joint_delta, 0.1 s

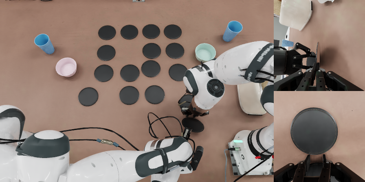R joints 66 22 -17 -141 -152 202 -149, 159 -259 11, -5 2 -100, -12 -99 -1, 36. L joints -121 50 32 -98 68 152 -52, 72 -229 69, 66 -50 -56, -59 12 -80, 5. Camera -90 17 1032, 36 1 -93, -1 -100 -2

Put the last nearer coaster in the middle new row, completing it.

R514501482511487520513501 L501501499503499499501496
